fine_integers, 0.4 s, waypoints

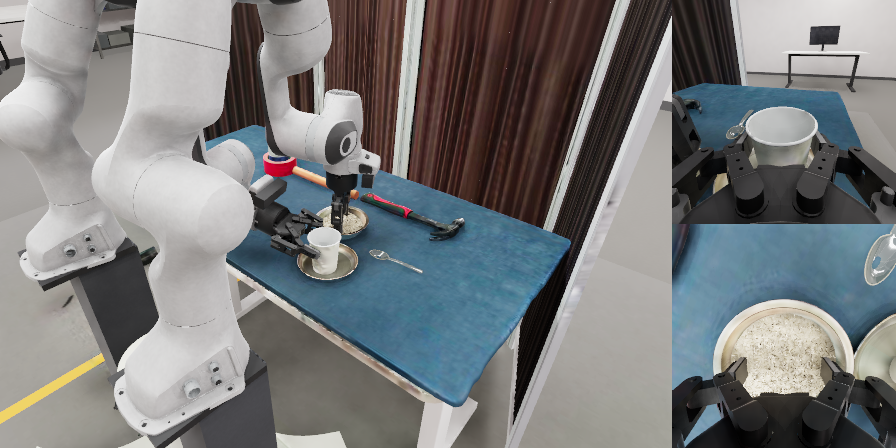R 462 -131 22, -1 0 -100, -84 -55 1, 78. L 325 -203 64, 29 -93 -23, -96 -29 0, 63. Camera -219 -770 640, 60 58 -55, 69 -72 0
46184,-13121,2188,27628,-14893,-131,7794,32483,-20331,6421,16170,-11982,12866,6323

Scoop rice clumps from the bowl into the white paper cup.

46194,-13123,2970,27639,-14883,-99,6455,32486,-20318,6432,16172,-11974,12866,2328
